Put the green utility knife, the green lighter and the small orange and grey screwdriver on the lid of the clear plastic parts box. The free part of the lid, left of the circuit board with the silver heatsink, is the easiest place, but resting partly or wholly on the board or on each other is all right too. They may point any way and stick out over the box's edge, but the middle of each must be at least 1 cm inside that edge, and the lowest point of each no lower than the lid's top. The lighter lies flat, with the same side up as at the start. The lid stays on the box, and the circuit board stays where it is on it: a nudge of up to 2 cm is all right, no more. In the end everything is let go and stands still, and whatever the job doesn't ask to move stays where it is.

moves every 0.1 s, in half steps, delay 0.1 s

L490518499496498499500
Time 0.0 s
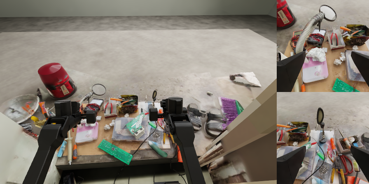C546 R535641348494560579600502506086 L423644343497564577600500504086

L462566495484490500500
L430626483468480500500
L407674459454474498500
L400696430448470493500
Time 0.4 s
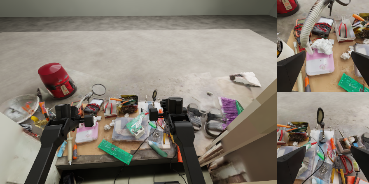C546 R535641348494560579600502506086 L410666339489577562599501516086

L412692403449470489500
L436670393453472486500
L459632400461478487500
L481578433477486491500
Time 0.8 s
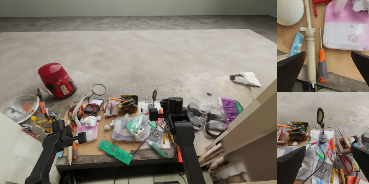C546 R535641348494560579600502506086 L397699318488594531594501534086

L494530471491494495500
L499504496
hold
hold
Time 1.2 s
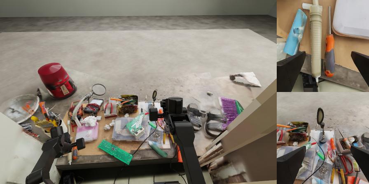C546 R535641348494560579600502506086 L396703315489595528593500536086

hold
hold
L503502506502500500460
L505506511502500502460
L506508513500500502460
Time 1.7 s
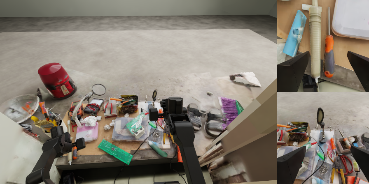C546 R535641348494560579600502506086 L397703316489595529593500536050

L505508511500500500480
L501508506
L501510504
L500512502
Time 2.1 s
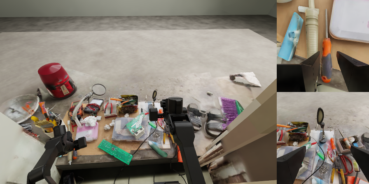C546 R535641348494560579600502506086 L397705317488595528593501536030

L500510502
L500510502
L500508502
L500508500
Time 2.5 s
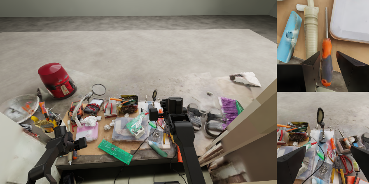C546 R535641348494560579600502506086 L397707318488595528593501536030

L500508500
L500510500
L500510500
L500510500
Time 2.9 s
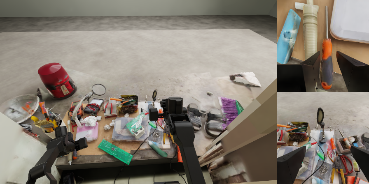C546 R535641348494561579600502506086 L397709318488595528593501536030

L502510500
L500510502
L500506502
hold
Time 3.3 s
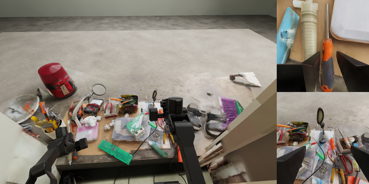C546 R535641348494561579600502506086 L397710318488595529593500536030

hold
hold
L500500498500500500495
L500500498500500500495
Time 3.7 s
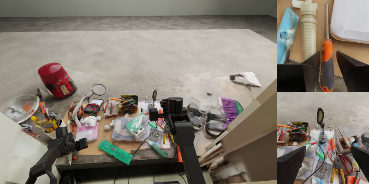C546 R535641348494561579600502506086 L397710318489595528593500536026

L500498500500500500492
L500498500500500500492
L500498500500500500495
L500498500500500500492
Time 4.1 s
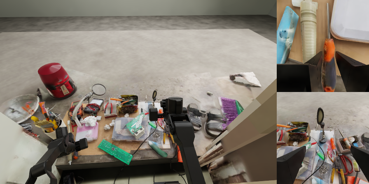C546 R535641348494561579600502506086 L397710318489595528593500536022

L500498500500500500495
L500498502500500500495
L500470498500498500506
L503442494
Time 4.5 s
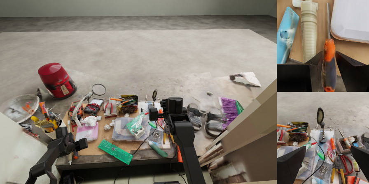C546 R535641348494561579600502506086 L397708318488595528593500536021

L510416497500512500500
L516406498498524500500
L526422501500528500500
L538448501500524500500
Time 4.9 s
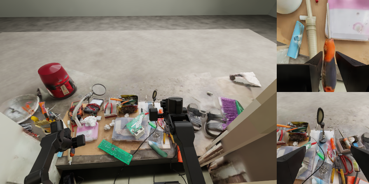C546 R535641348494561579600502507086 L400692318492595529597501525021

L542460502500522500500
L542460502500524500500
L558444502500532500500
L579428500500538500500
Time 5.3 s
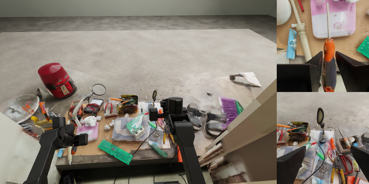C546 R535641348494561579600502507086 L409683319497595530600500508021

L553450499500524500500
L518484498500508500500
L498504498
hold
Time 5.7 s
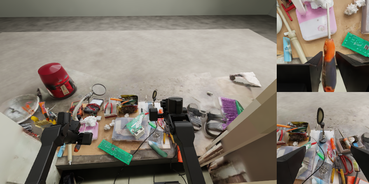C546 R535641348494561579600502507086 L416677319501595530600500496021

hold
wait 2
L503500504500504500500
L511496522500516502500
L522492545499532504500
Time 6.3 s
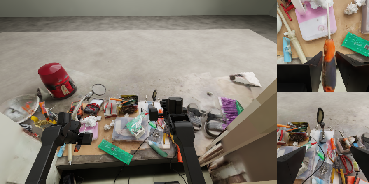C546 R535641348494561579600502507086 L417677320502595530600501493021

L535492569499548504500
L549496587501560504500
L564502597503568506500
L579510603505574507500
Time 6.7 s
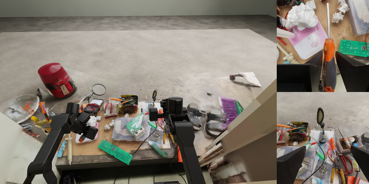C546 R535641348494561579600502507086 L426676336510596528589504455021

L589518605505578507500
L598530600505580507500
L605538591507578505500
L605544575508572503500
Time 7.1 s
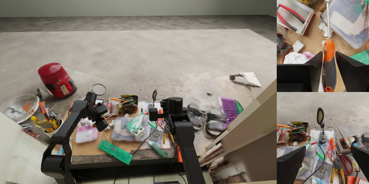C546 R535641348494561579600502507086 L445683356521595522552508415021

L599546562508564503500
L585542546508554503500
L566532533506540501500
L540520519504524501500
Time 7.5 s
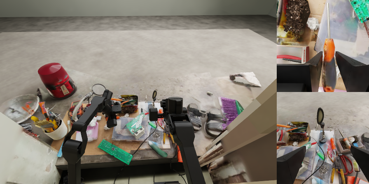C546 R535641348494561579600502507086 L462692366528595517516512402021

L515508508502508500500
hold
hold
hold
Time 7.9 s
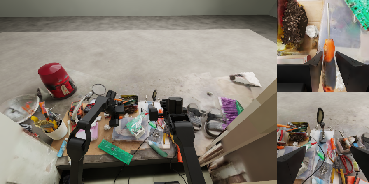C546 R535641348494561579600502507086 L464693367529594516512513402021

hold
L504506503
L510510503500502500500
L512514504
L509512505
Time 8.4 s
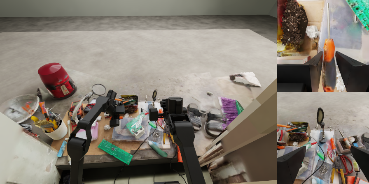C546 R535641348494561579600502507086 L465695367529594516512513402021

L507510505500502500500
L507510505
L508510503
L508508503500502500500
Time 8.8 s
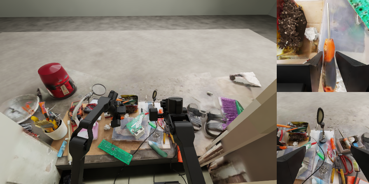C546 R535641348494561579600502507086 L467697368529594516511513401021

L504506501
L502506500
L504510501
L504510501
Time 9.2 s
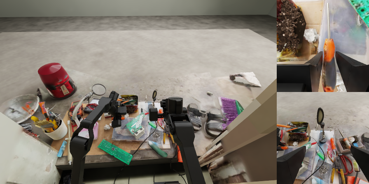C546 R535641348494561579600502507086 L468698368529594516510513401021

L506508501
L504510501
L504510499
L504510499
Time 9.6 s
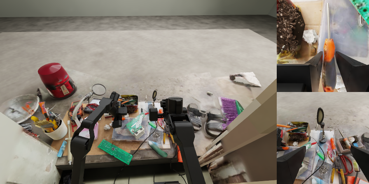C546 R535641348494561579600502507086 L468700368529594516510513401021

L504510499
L504508501
L502506500
L502504500
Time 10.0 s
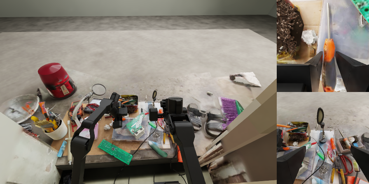C546 R535641348494561579600502507086 L469700368529594516510514401021

hold
hold
L500504498
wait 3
L500504498500500500514
L500502500500500500513
L500502500500500500508
L500496500
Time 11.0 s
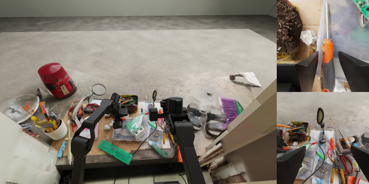C546 R535641348494561579600502507086 L469701368529595515510513401033

L492474499
L484450496
L471418488501490496500
L459400478501478492500
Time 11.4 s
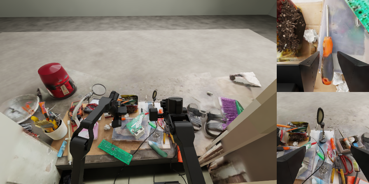C546 R535641348494561579600502507086 L467693367529594516511513402033

L445404458501468490500
L437414443504462488500
L434428433504462488500
L433432430504462488500
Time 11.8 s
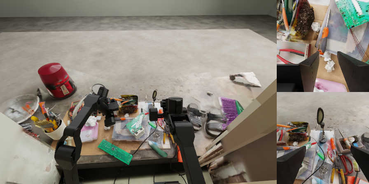C546 R535641348494561579600502507086 L455674358530592526537514408033

L431434428504464488500
L431434426506464489500
L431434426507464491500
L429434428507462491500
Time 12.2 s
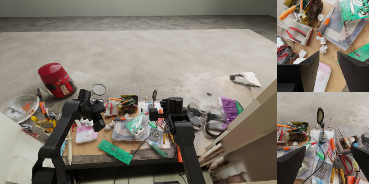C546 R535641348494561579600502507086 L441660343529588537560514421033

L431434428507462491500
L431432426507462491500
L429434426509464491500
L429434428509464493500
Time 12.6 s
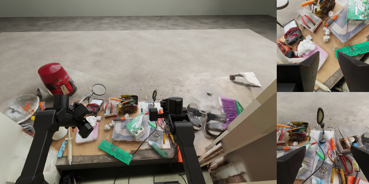C546 R535641348494561579600502507086 L426646329522584549579514441033

L459460458506478497500
L488486486502492498500
hold
hold
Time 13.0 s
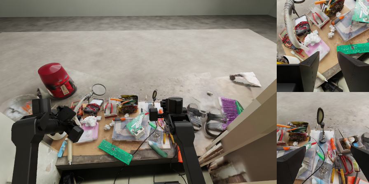C546 R535641348494561579600502507086 L421641324519583553585514449033

hold
hold
R500510498496498497500
R499538496489492490500
R500578488480482483500
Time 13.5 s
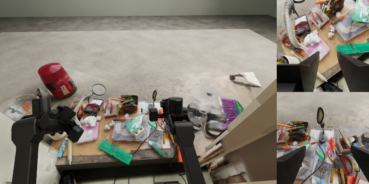C546 R535643347494563578600500508086 L421641324519583553585514449033

R499614478471472476500
R499636464463464473500
R495648449457458474500
R497650435457454476500
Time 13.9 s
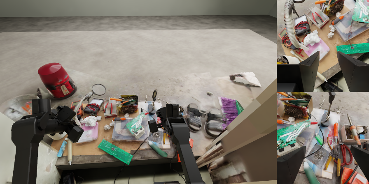C546 R534668340489580558594488533086 L421641324519583553585514449033

R496646421458452480500
R496632413459452487500
R494614410463454491500
R492590420470462496500
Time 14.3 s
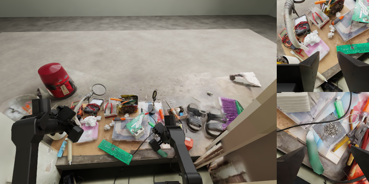C546 R534694323483594529576493565086 L421641324519583553585514449033

R495566435478472499500
R497538459488482500500
R500516484494492501500
R500502498
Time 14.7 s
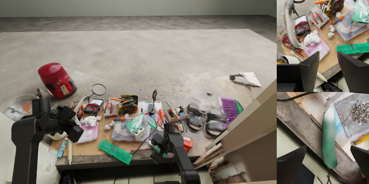C546 R533703314480597517565501576086 L421641324519583553585514449033

R498500500
hold
hold
hold
